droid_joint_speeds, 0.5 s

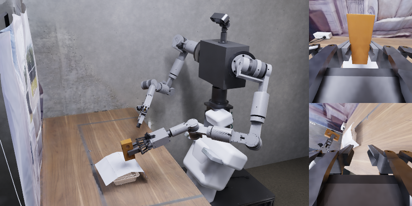R joints 122 -92 -99 -87 32 59 42, 519 22 153, 52 68 -52, 6 -64 -77, 35. L joints 72 68 -56 -92 32 46 -77, 679 378 182, 94 -10 -31, -9 -100 4, 35. Camera 1020 1681 923, -32 -88 -34, -94 34 0

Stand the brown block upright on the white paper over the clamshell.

[0.00, 0.00, 0.00, 0.00, 0.00, 0.00, 0.00, 0.52, 0.02, 0.38, -0.27, 0.67, 1.28, -0.55, -0.79, 0.61]
